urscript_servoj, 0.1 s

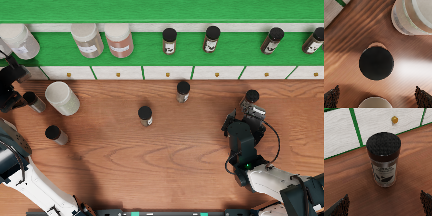R joints 22 83 13 37 36 25, 318 -234 82, 84 -32 -44, -35 -93 0, 71. L joints 36 125 114 -77 15 82, 366 481 135, 17 -19 -97, -71 -70 1, 73. Camera 31 32 906, 36 0 -93, 0 -100 0
servoj([0.3856, 1.4459, 0.2210, 0.6503, 0.6211, 0.4428]) # right
rq_move(78) # right
servoj([0.6328, 2.1862, 1.9868, -1.3498, 0.2642, 1.4261]) # left
rq_move(73) # left

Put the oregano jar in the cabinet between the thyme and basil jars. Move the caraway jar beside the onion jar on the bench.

servoj([0.3737, 1.4389, 0.2120, 0.6515, 0.6121, 0.4304]) # right
rq_move(75) # right
servoj([0.6303, 2.1911, 1.9765, -1.3554, 0.2623, 1.4237]) # left
rq_move(76) # left
